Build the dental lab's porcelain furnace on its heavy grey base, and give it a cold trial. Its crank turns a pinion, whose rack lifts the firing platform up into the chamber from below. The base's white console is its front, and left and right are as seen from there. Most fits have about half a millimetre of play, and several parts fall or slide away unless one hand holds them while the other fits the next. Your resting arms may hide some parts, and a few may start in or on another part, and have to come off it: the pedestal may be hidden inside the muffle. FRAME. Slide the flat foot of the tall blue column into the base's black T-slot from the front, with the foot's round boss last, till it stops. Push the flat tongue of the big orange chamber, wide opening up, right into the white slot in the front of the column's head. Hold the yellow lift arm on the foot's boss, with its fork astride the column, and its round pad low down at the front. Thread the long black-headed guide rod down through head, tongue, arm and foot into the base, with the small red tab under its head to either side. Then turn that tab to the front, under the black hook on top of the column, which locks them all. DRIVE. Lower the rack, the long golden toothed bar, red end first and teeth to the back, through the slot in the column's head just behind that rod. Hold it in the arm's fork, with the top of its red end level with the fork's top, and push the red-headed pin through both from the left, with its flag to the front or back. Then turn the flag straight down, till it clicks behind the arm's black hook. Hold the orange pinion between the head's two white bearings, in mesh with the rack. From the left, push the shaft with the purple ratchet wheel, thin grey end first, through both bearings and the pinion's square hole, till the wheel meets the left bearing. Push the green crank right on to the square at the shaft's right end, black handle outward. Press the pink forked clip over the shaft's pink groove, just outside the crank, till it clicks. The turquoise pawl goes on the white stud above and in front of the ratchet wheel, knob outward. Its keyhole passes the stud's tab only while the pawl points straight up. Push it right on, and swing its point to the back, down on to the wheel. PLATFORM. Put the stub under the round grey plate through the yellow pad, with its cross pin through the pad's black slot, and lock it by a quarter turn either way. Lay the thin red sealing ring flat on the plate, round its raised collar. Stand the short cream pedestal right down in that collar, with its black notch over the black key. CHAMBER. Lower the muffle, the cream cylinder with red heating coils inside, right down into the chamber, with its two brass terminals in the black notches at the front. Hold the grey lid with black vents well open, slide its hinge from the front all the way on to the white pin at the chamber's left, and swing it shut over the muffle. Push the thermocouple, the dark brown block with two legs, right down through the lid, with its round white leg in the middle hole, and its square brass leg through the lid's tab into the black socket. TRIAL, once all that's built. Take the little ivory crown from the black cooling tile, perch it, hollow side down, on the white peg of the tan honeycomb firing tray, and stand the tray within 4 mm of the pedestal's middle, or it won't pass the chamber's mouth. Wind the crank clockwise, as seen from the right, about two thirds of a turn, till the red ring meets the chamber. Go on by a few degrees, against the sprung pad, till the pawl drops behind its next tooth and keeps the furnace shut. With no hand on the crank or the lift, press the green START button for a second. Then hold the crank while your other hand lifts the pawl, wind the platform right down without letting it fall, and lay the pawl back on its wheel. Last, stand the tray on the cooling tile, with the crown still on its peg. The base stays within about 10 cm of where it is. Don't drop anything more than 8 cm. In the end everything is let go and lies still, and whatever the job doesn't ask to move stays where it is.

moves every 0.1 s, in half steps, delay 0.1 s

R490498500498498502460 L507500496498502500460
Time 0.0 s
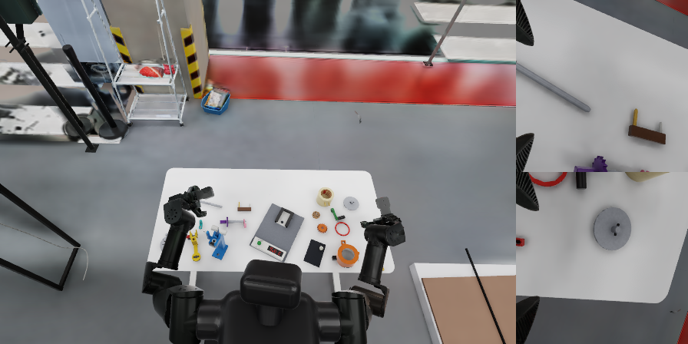C556 R651829403505583555597483517096e604781300 L440827424525587543532534412096e421778311

R480496500499496504460 L515500495496502501460
R456494503498490511460 L532502488491504504460
R435492501495484515460 L547502481487508505460
R445492501494488513472 L544498485488508502471
R447490500496488511482 L544498485489506504481
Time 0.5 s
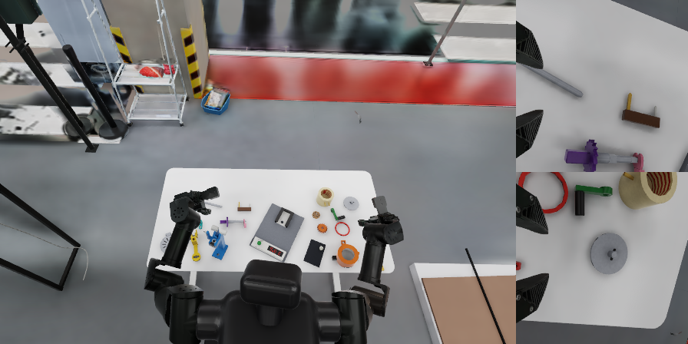C556 R641829403493585552597493525045e604781300 L447828420524591534528528408047e423777313

R434490497495486515492 L551500480487506507491
R426492496493484518500 L562502475485508507500
R457494498496490511500 L540500488491506506500
R457492498498490511500 L539498492493504505500
R438492494495488515500 L548500484489504508500
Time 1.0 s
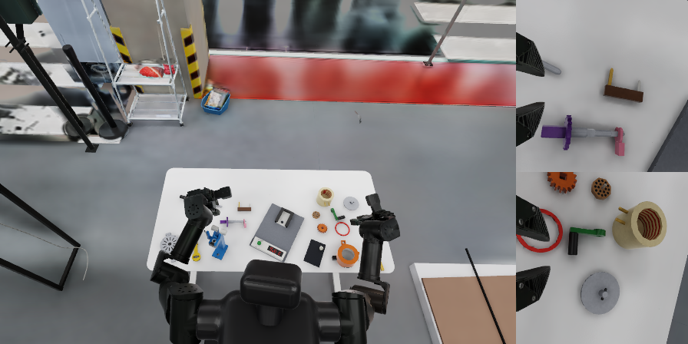C556 R626827402477585547593506535033e605780301 L458829415521595523522518404033e428776318

R425492494493486518500 L566500483488508511500
R455494499496490511500 L541498492493504507500e511484526
R455492501496492511500 L537500491493502507500e509482527
R438490498495490517500 L542504484488502513500
R424490499496488521500 L561506480486506513500
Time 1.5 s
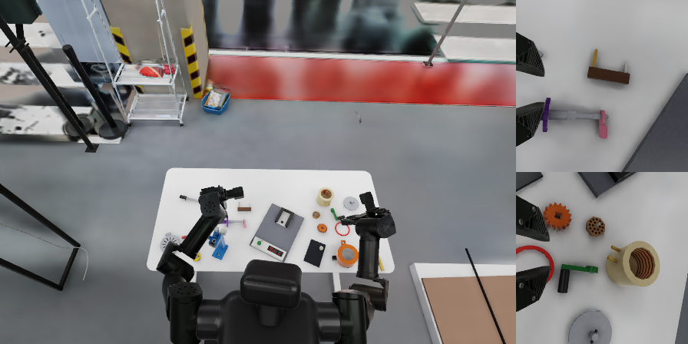C556 R614826400464584541589518542033e605780303 L468830411515598515519512403033e432774324

R453496499496492513500e513490504 L541502490493504507500
R451494499494492513500e517488505 L536504487496504509500
R444488497493492516500 L542510477493504516500e522476528
R428486498494490520500 L560512474491506516500e532470537
R453492499496494513500 L533502489496506513500
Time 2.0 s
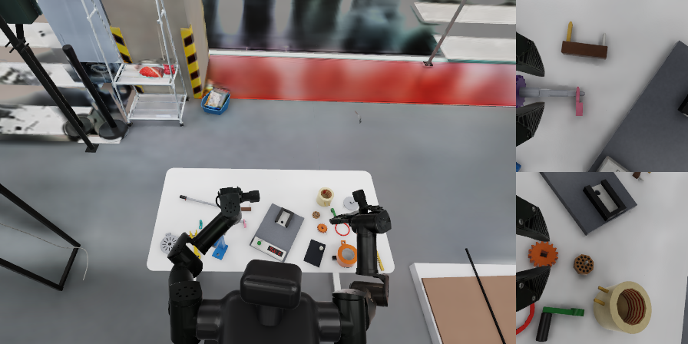C556 R596824400446578532580535549033e605778305 L482832405504600504514504401033e441771330

R453492497496494513500 L512498498
R437490492493492518500e507492507
R423488491492492522500e506490509 Le484480513
R460492494496496511500 Le483476516
R458492496496494511500 L495494505
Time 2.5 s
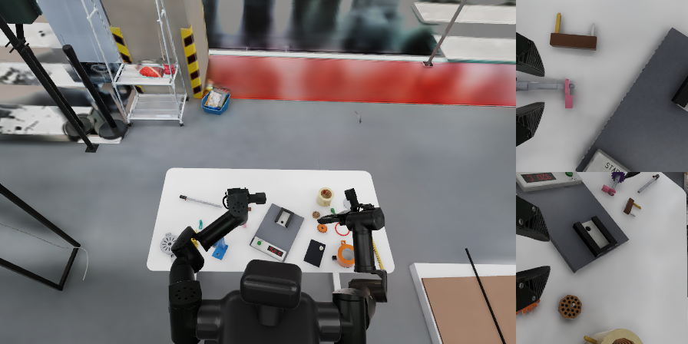C556 R581822398433570525571549551033e605777308 L485833404500600503512503401033e443767334

R437490492493492516500
R423488491492490520500 L502502498
R450492494494494513500e502494508 L502502498e486478513
R452492493494494513500e505492507 Le484476513
R445488488493492516500 L495496503
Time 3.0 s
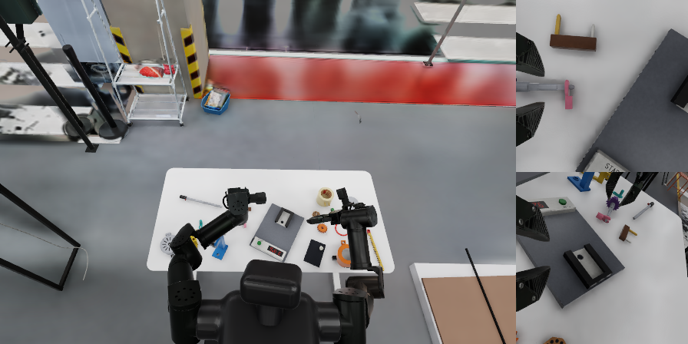C556 R567819396423562517560560552033e602777310 L485833404501600503512503401033e441765335

R431488489491490518500
R452492493494494511500
R451490491496492511500
R438486488493490518500e494496511 Le488480511
R428486486493490518500e493494514 Le488478511
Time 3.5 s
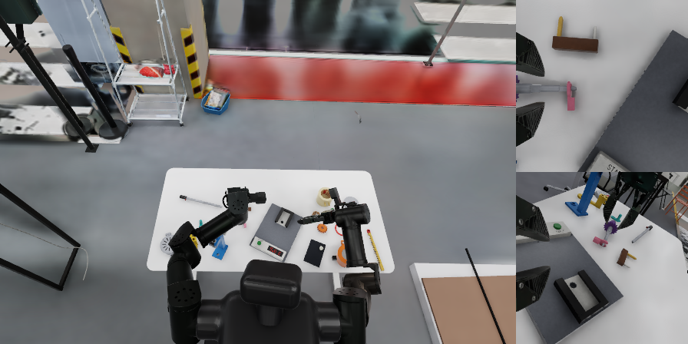C556 R556817394416554510551569552033e600777313 L485832404500600503512503401033e441763336

R458492492496494509500 L496496503
R464492493496494509500
R462490493496494511500 L501502496
R464490493496494509500 L502502498
R470492494497494507500
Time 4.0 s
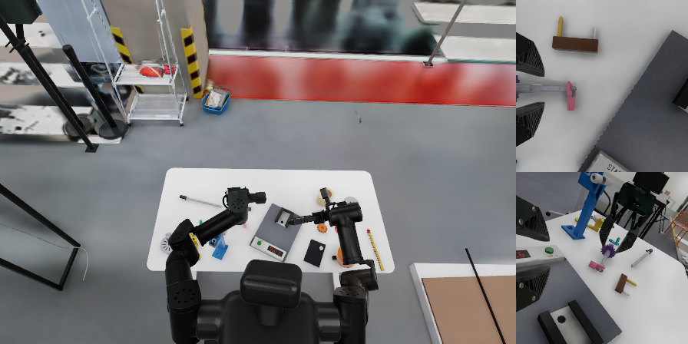C556 R542815391410543501538577551033e598776315 L485832404500600503512503401033e439761338

R476492494499496506500e505492507 Le491484508
R481494496499496506500e509492504 Le491484508
R491496498 L496496503
R487496498498498502500
R483496497497498505500
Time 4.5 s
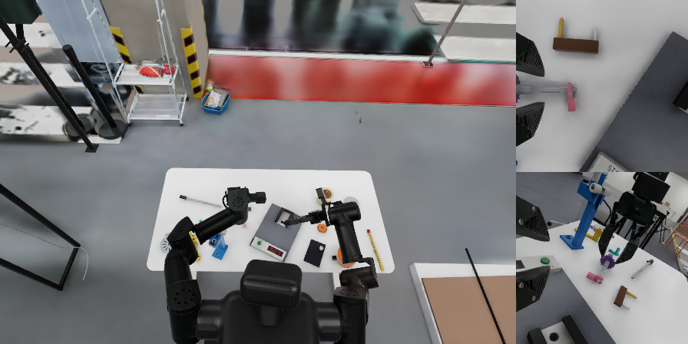C556 R537813390408539498533579551033e598775317 L484832404500600504512504401033e439759339

R483496495497496505500
R489496496
R494496499
R498496500e508496500
Re508496500
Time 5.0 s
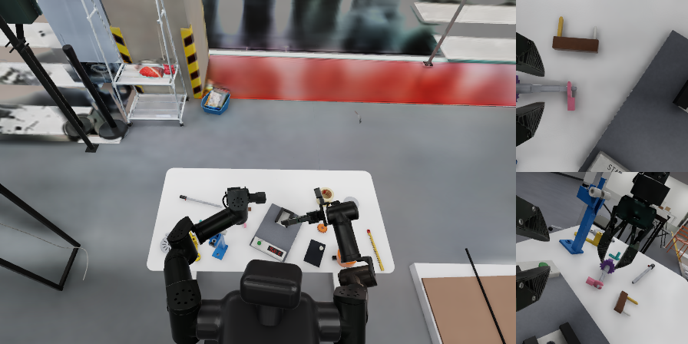C556 R535813389407537495530581551033e597775318 L484832404500600503512503401033e438759339

hold
hold
hold
hold
L500520500504500499500
L498538500506500501500
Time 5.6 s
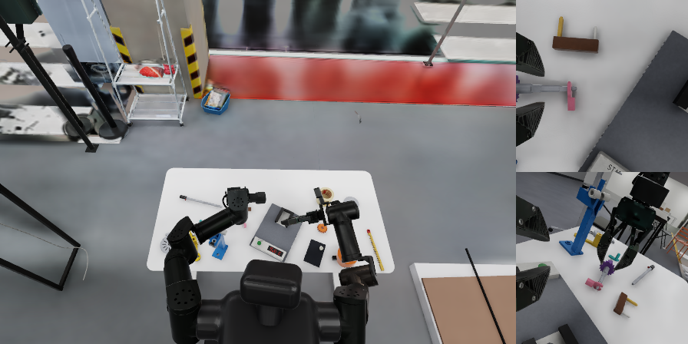C556 R535812389407537495530581551033e597774318 L484833405500600504512504401033e438759338

L499532494
L499526496
L500528502502502500500
L500532500
L502526498
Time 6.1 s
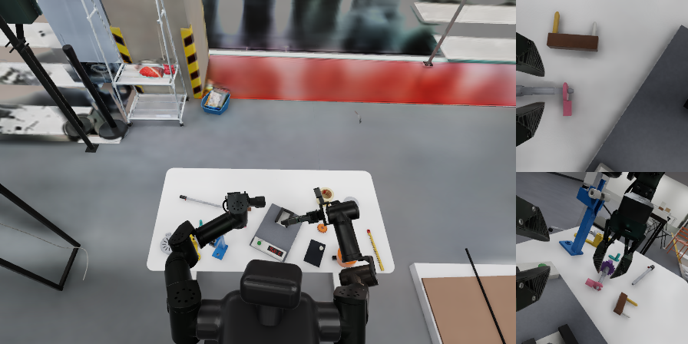C556 R535812389407537495530581551033e597774318 L484839405500600507512507401033e439762336

L502518500500500500500
L502516500
L502516498
L502516498
L502518500502500500500
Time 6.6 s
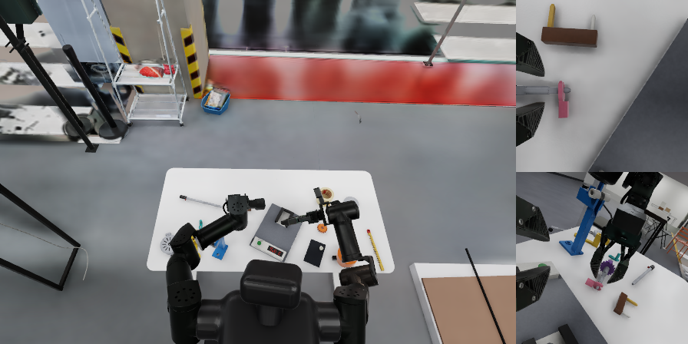C556 R535812389407537495530581551033e597774318 L484845405499600508511508401033e440764335

L504512499
L504506497
hold
hold
hold
L502500500500500500467
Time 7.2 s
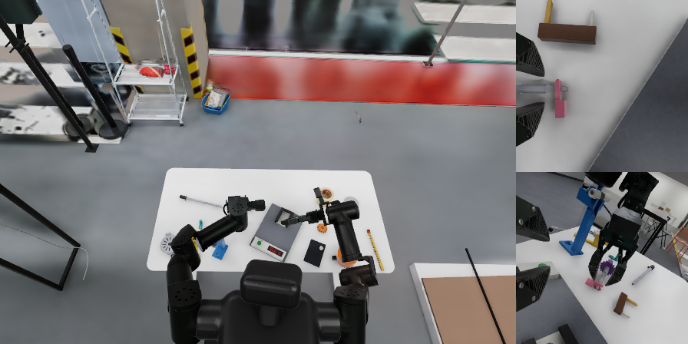C556 R535812389407537495530581551033e597774318 L484847405499600508511508401033e441765335

L500500500500500500467
L500500500500500500476
L500500500500500500490
L500500498500500500490
L500500498498500500490
hold
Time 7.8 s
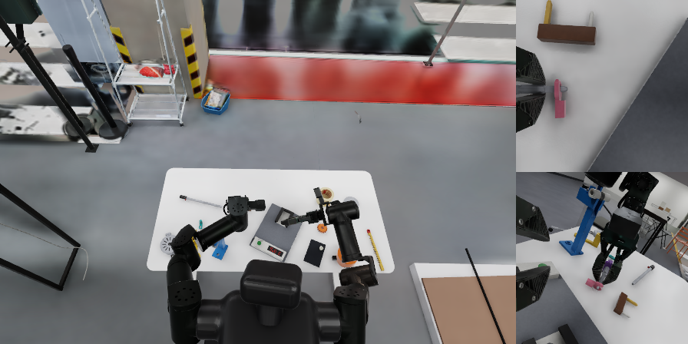C556 R535812389407537495530581551033e597774318 L484846405499600509511509401011e441765335

hold
hold
hold
L500490500
L500480500
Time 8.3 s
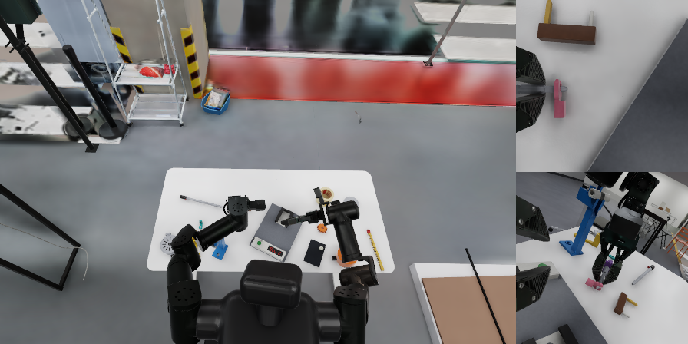C556 R535812389407537495530581551033e597774318 L484846405499600508511508401011e441765335

L509452502505498495490
L518430500507496493490
L541442500515494483490
L559464501522492475490
L558486486519488474490
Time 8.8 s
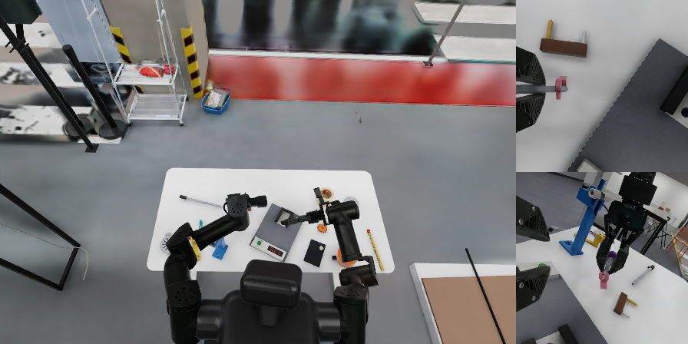C556 R535812389407537495530581551033e597774318 L490835405508599515516514402011e437765334

L556490485519486472490
L552488484519486470490
L551488480517486470490
L549480472517486472490
L548472464519486472490
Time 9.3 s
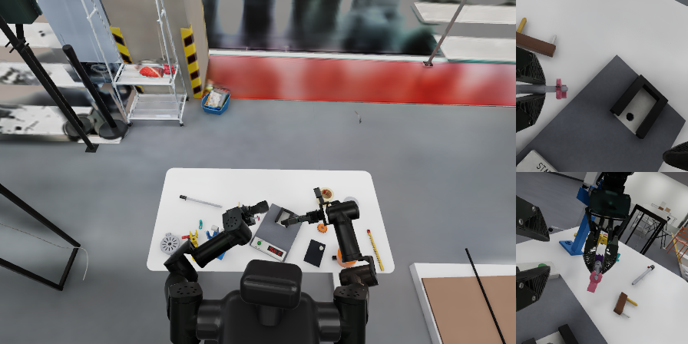C556 R535812389407537495530581551033e597774318 L503831402528590535532525409011e437778320

L543464459521484473490e523560408
L538462456519484474490e528556403
L532476465514488479490
L517490480510492488490
L508494490507494493490
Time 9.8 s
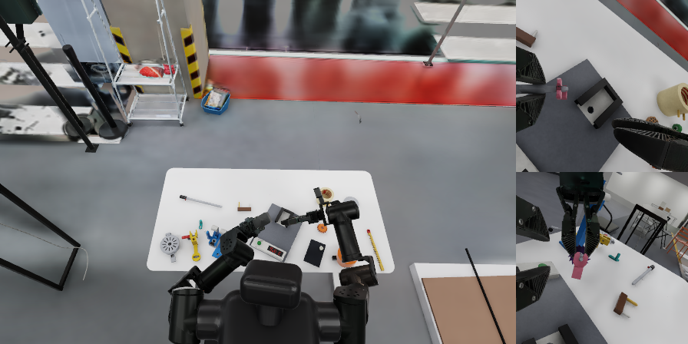C556 R535812389407537495530581551033e597774318 L513823394539575553548532418011e442790301

L511492494507494493490
L511492494508494490490
L511494492506496491490
L503500493503496495490
hold
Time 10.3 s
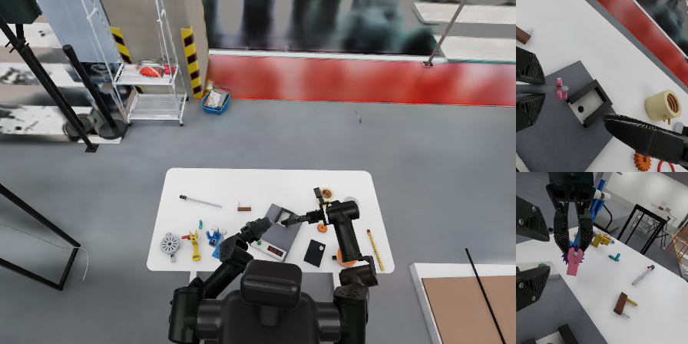C556 R535812389407537495530581551033e597774318 L516821392542569559554533423011e445793293

hold
L499496504
L499496504
L498496502
hold
hold
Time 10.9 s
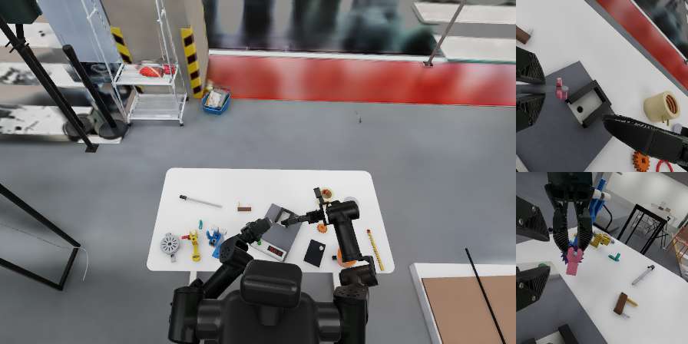C556 R535812389407537495530581551033e597774318 L516821392542569559554533423011e445793291

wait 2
R498496500508498498500 L500498508506500499490
R496492501514496497500 L501496514514500499490
R496490501524494495500 L501496514522498496490
R496490501531494492500 L499496516527498493490
R498494498533494491500 L488500511529498492490e467500445
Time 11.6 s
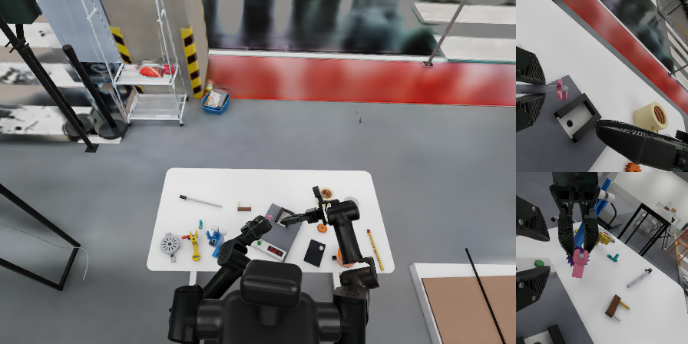C556 R534810390408540497530573562033e598776315 L516817396543558570556543429011e444794286

R498496498531494492500 L478502504529498494490e455494450
R498500498531494492500 L477504496530498496490
R496498499533494493500 L484504489530498496490
R495496497533494493500 L489506486527498495490
R493492497531494494500 L493502487527496493490
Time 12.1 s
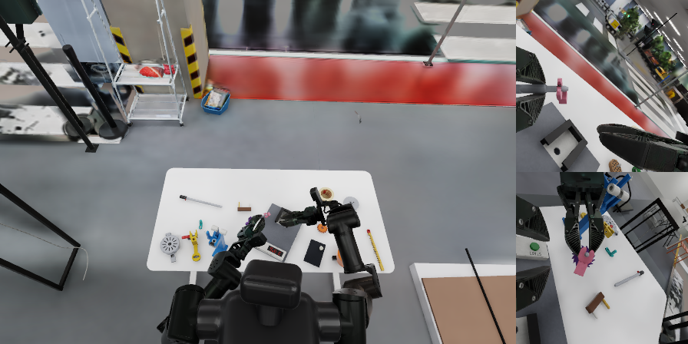C556 R532809391411546505530548582033e600779308 L513814398544531584561559447011e437793273

R493486497531494494500 L495500493527492493490
R493484497533494493500 L497502496527492493490e493498495
R496486499533494491500 L498500500529492490490e497500507
R496488499531496492500 L500502502529492490490
R498488498531496492500 L504504499526492489490
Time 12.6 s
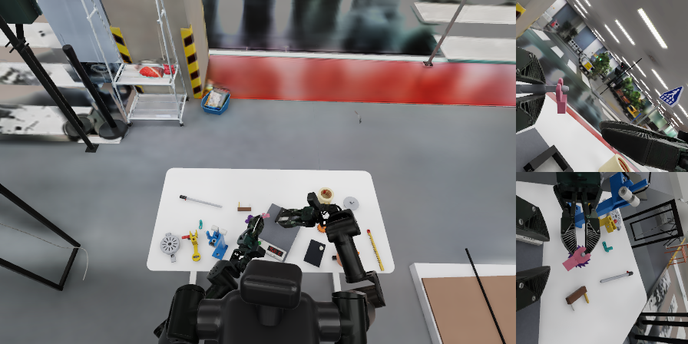C556 R530805391414549515527519594033e602782300 L510811398538502593569566470011e435793269

R497490496531496492500 L509504494526494487490
R499496496520498496500 L507508495515496493490
R501500496 L506510499
L504500499e492498510
Le489498508
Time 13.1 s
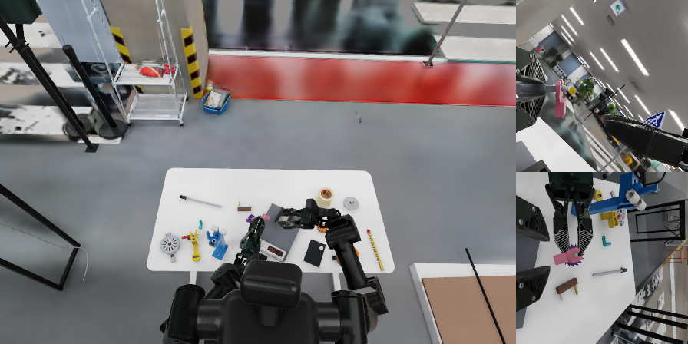C556 R529803390415549521525502597033e604783295 L511811398533486593575564483011e439794272

hold
hold
hold
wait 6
R495506503504494501500
R487510507509488502500
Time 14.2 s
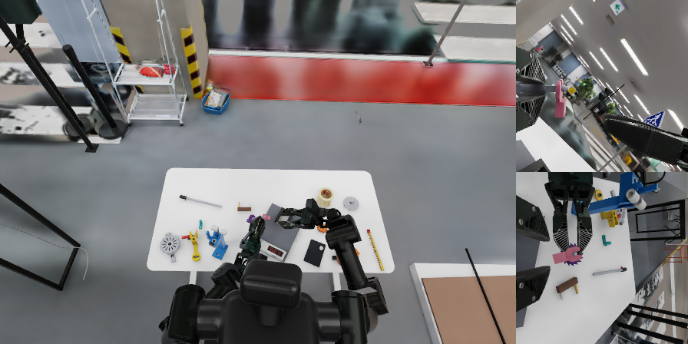C556 R530803391415548522525500597033e604783295 L511811397533486593575564483011e438793273

R478522512511480504500
R471522518516474507500
R480516514509484504500
R481512508502494502500
R476510503
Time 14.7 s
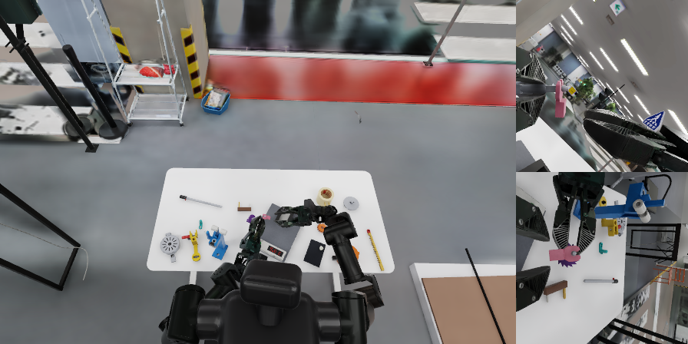C556 R526807394411544514511491599033e601783300 L511811398533486593575564483011e438793273

R474512501500496502500
R478508504
R482506503
R482506503502498500500
R484506503
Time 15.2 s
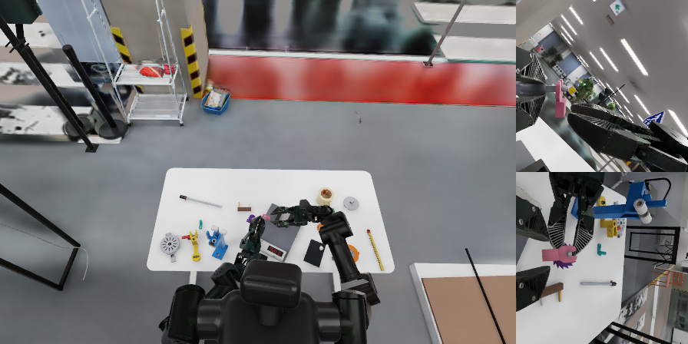C556 R521809394411543512509490599033e598783302 L511811398533486593575564483011e438793273

R484506503
R486504503
R490502500
R494500501
hold
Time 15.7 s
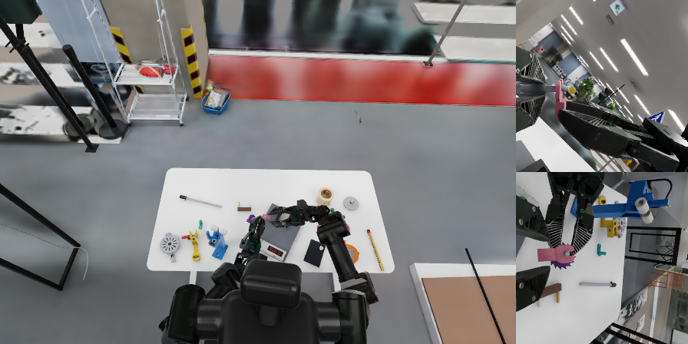C556 R519811395411543512508490599033e597784303 L511811398533486593575564483011e438793273

hold
hold
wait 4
R500500500500500502468
R500500500500500502468
R502500500500500500478
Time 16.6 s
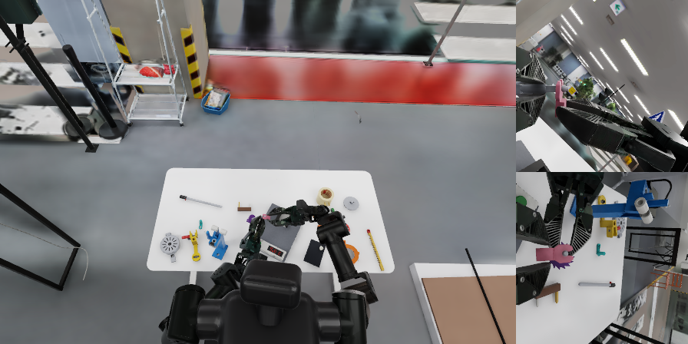C556 R518811395410543512508490599019e597784303 L511811398533486593575564483011e438793273

R502498500500500500486
R500500500500500500486
R500500500500500500486
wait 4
R504502499
R506504499
R508506500
R508510500
R510510500
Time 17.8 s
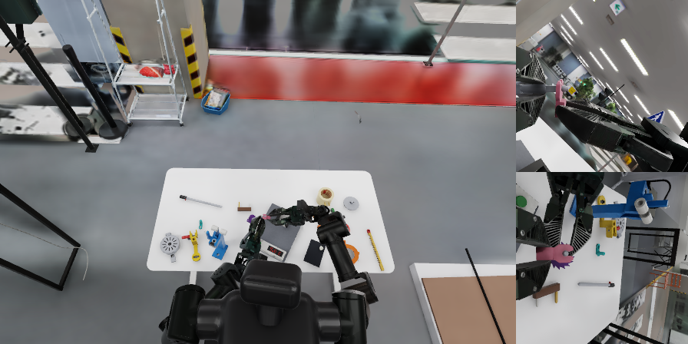C556 R519811395410542512508489599015e597784303 L512811397533486593575564483011e438793273

R512512500
R516516501
R518518500
R521520502
R521522502 L496498503
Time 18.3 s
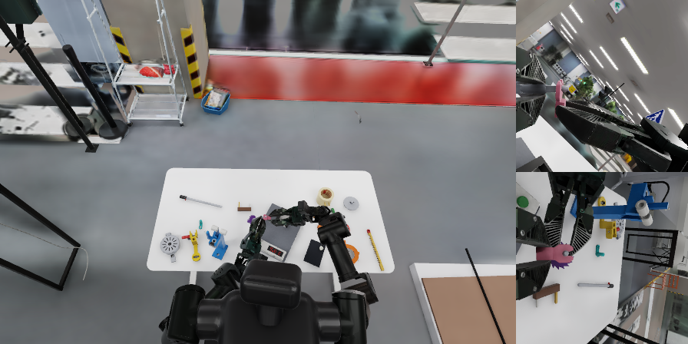C556 R519811395410541511507489599015e597784303 L512812397534487593575564482011e438793273

R523522504 L495496503
R525524503 L493494504
R523522504 L493492505
R523520504497504496490 L493490505
R521518504 L491490506
